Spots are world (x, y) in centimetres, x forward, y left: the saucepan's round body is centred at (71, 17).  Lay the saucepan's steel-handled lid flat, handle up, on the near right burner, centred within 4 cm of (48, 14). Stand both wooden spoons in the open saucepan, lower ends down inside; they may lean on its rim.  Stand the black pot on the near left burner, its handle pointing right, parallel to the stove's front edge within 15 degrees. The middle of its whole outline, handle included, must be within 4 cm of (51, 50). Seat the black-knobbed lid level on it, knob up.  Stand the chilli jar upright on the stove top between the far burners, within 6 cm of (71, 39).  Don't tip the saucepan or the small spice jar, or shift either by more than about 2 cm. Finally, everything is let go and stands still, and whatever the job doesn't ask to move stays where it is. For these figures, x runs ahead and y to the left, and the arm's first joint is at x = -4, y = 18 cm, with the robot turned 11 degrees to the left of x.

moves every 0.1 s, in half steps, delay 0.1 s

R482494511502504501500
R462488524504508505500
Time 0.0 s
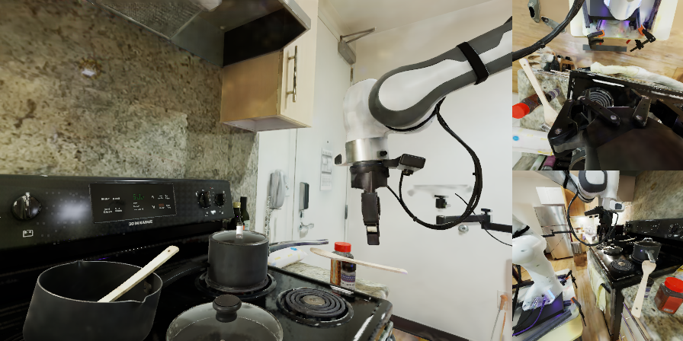C498 R564534388510599493457498410088e649442319

R423474550508516509495
R390464570510524513495
R361456586514528515493
R345454594514532515500
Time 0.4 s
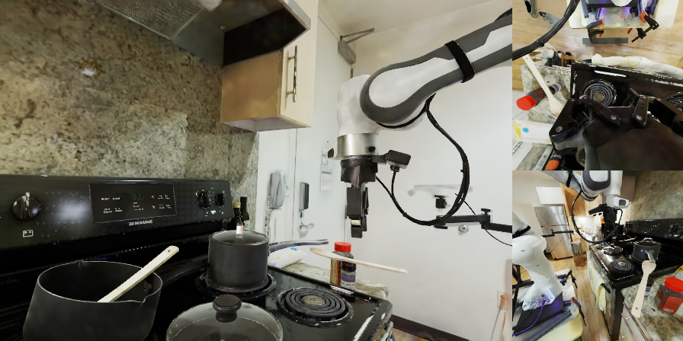C498 R553530396503600498449500414082e643442323

R336454599514532515494
R334454601514534515500
R333454603512534517492
R333454603512534517500
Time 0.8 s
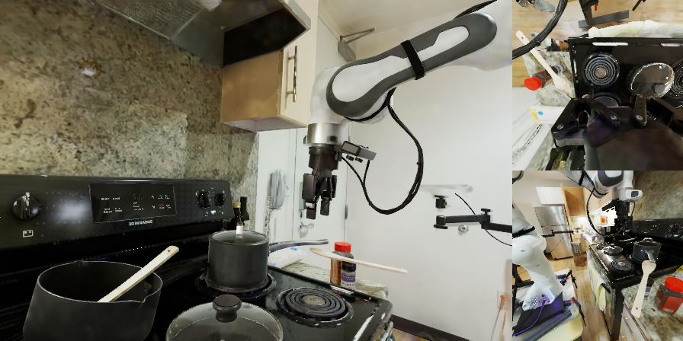C498 R532523410494600507436502423074e629442330

R340456597511532516494
R348458593511530516500
R366464579510526513500
R383468570509522512500
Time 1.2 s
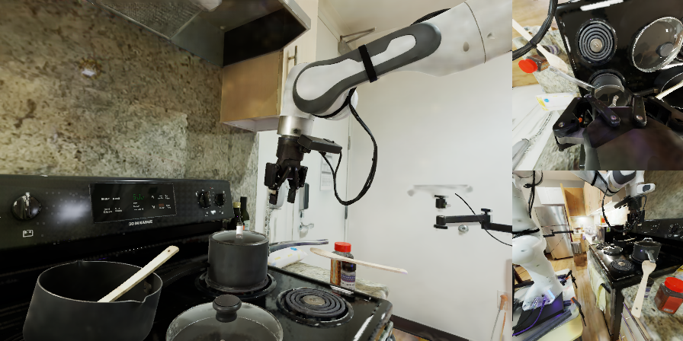C498 R514517422489598514427501432068e617444338

R409474552506518509500
R429478542505514506500
R454486525504510505500
R472490514502506501500
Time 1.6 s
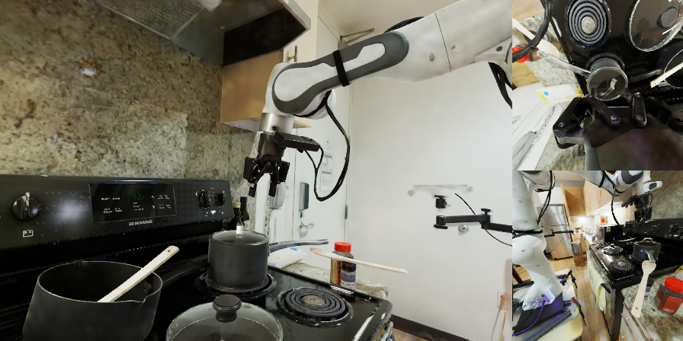C498 R502514430485597518421500438068e607448343

R482492507
R488494503
R492494501
R493496500
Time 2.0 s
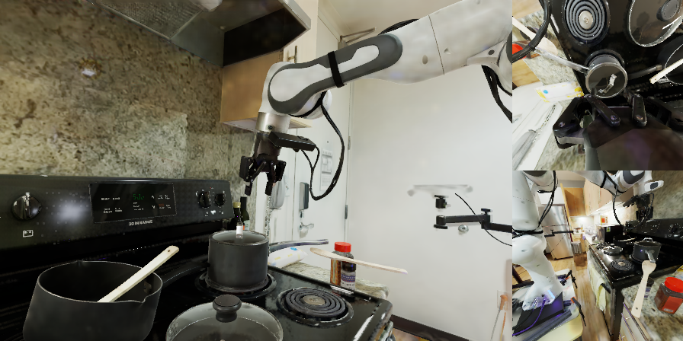C498 R500513431485597519421500439068e606449344

R496498499
hold
hold
hold
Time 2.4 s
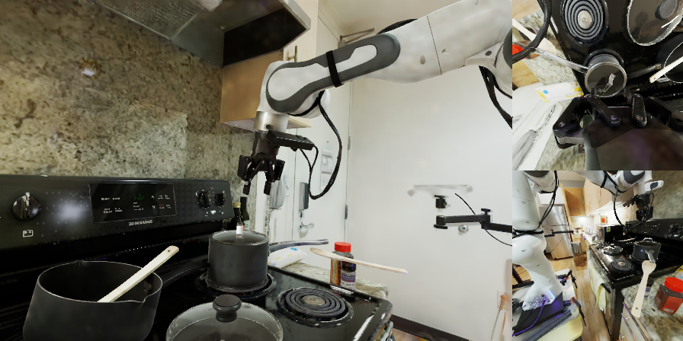C498 R499513430485597519420500439068e605450344

hold
hold
hold
R494512508500512500494
R486526515498524499494
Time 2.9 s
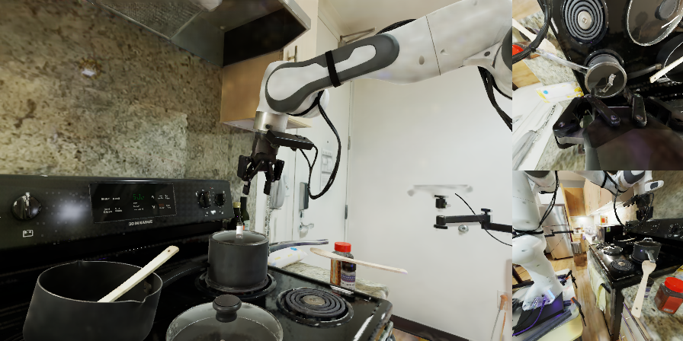C498 R499513430486597519420500440067e604450345

R470550527497544498488
R457570538495560496493
R449578544494566495489
R447578548494566495494
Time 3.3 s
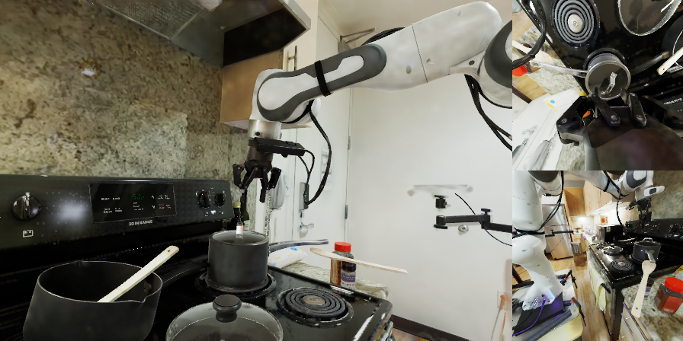C498 R496522433492598518407499464054e597455348

R454566545495556496491
R460554540497546498500
R470550530497530500500
R476548525499516502500
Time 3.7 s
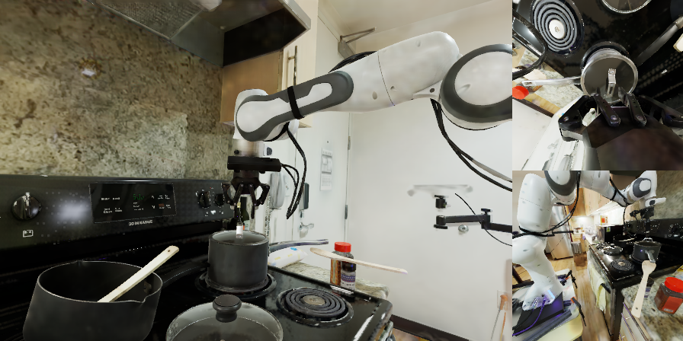C498 R490532439499598518401501488045e588463353

R485542516499508502500
R490534513
R491520508
R491508508500502507500
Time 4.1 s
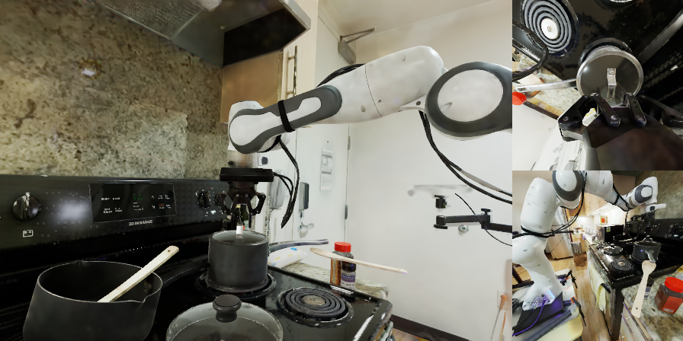C498 R490538440501598517400503492045e584467355

R491500506500500507500
R491498506500500507500
R492500504500500507460
R492500504498500506460
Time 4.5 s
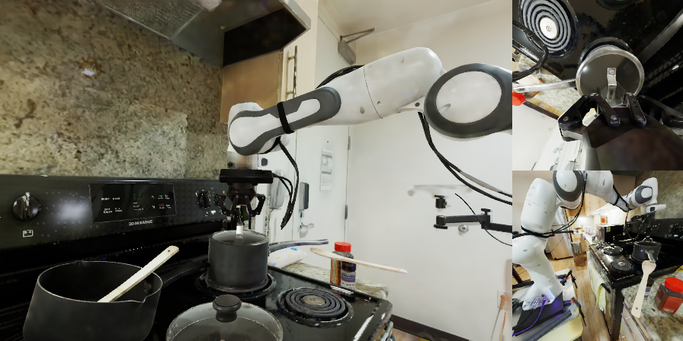C498 R489538441501598518400502492042e584467355

R495502504499500504460
R498502503500500503468
R499504502499498502478
R500504500500498500483
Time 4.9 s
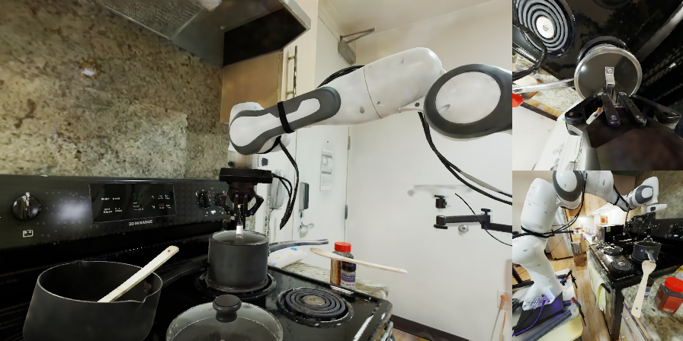C498 R489538441499598518400500493018e584467355

R498504499500498500483
R498504499500498500483
R501504498
R501504498
R501504498
R501504498
R501504498
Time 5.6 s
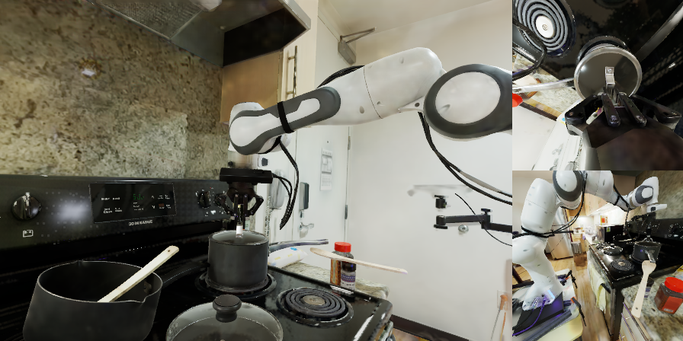C498 R488538441499598518400500492018e584467355

R501504498
R501504498
R501504498
R501504498
R501504498
R501504498
R501504498
R501482498
R501458498
R520436487500490500490
R539412474500482500490
R581416448500464500490
R582428447498470499490
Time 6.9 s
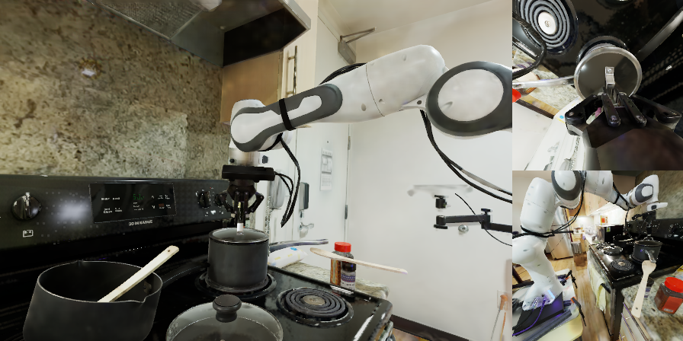C498 R489535441497598518401500485018e586465354

R616448425498458499490
R641464408500446500490
R663474392502434501490
R680478380502426501490
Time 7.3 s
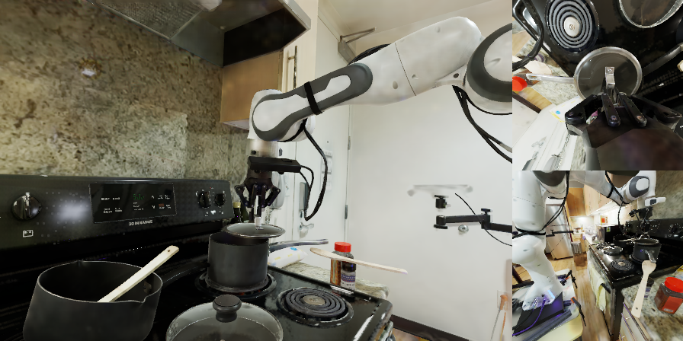C498 R504531432493599515409500460018e602452346

R688478376502422501490
R673512385503424502490
R654546398504424505490
R611588425504436505490
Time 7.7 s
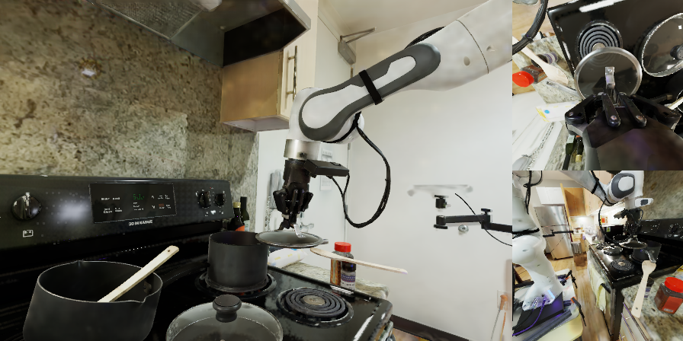C498 R525533420489599511427500431018e620444337

R574614451504446505490
R542608471504458505490
R521594486503466502490
R505564496503476502490
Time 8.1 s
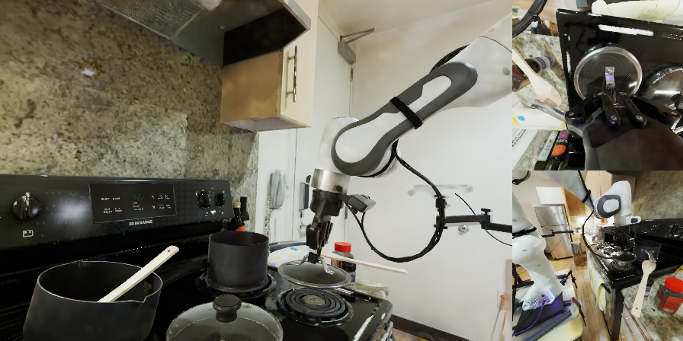C498 R539556411485599507450499413018e628442333

R495544504503484502490
R487526508503490502490
R484516508503494502490
R484500508
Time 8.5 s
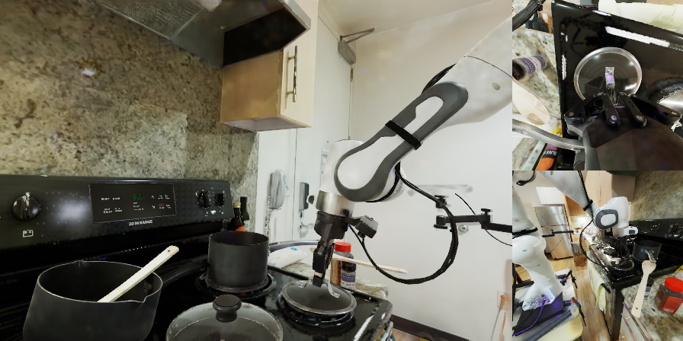C498 R540564410485599506455499411018e625442335

R488500506
R489500504
R490500503
R490500503500498500528
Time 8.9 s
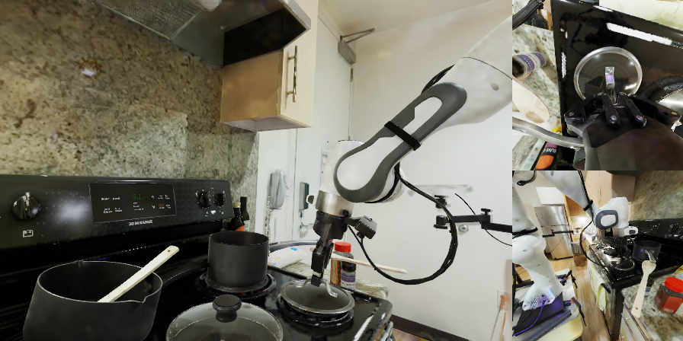C498 R539564411484598507456499410018e624442335

R490500503500498500527
R490500503500498500527
R492496504500500500525
R494492505502500501515
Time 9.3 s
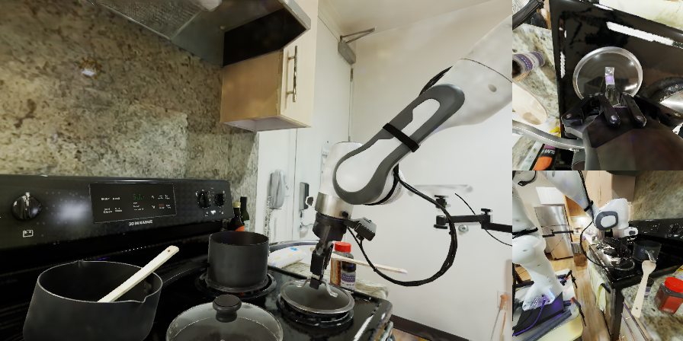C498 R539565410484598507457499410039e624443335

R494488505502500501506
R496488505
R498492503
R500494500
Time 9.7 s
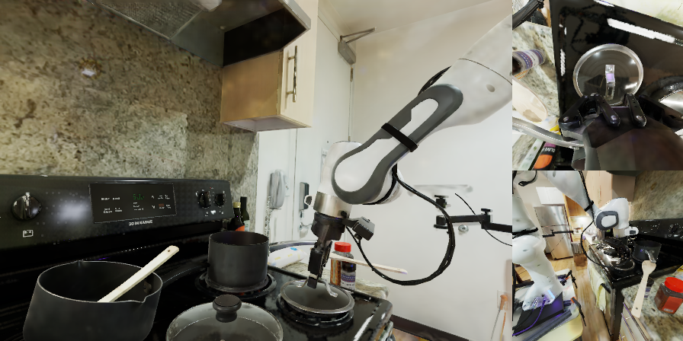C498 R538564411483598508457500410045e623443336

R504498498
R505498496
R505500496
R505500496
R505500496
R505500496
R505500496
R504498498
R504498498
